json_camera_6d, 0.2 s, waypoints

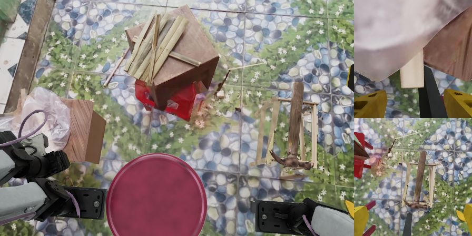R 369 -72 440, 4 -20 98, 100 4 -3, 94. L -389 155 793, -1 19 98, 90 -42 9, 54. Camera 1090, -2 -26 -97
{"right": {"position": [0.369, -0.072, 0.440], "rotation": [0.029, -0.979, -0.200, 0.999, 0.036, -0.033], "gripper": 0.094}, "left": {"position": [-0.389, 0.155, 0.793], "rotation": [-0.428, -0.887, 0.171, 0.904, -0.418, 0.091], "gripper": 0.054}}

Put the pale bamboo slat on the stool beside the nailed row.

{"right": {"position": [0.369, -0.072, 0.440], "rotation": [0.029, -0.979, -0.200, 0.999, 0.036, -0.033], "gripper": 0.094}, "left": {"position": [-0.394, 0.154, 0.812], "rotation": [-0.438, -0.893, 0.103, 0.898, -0.429, 0.098], "gripper": 0.056}}
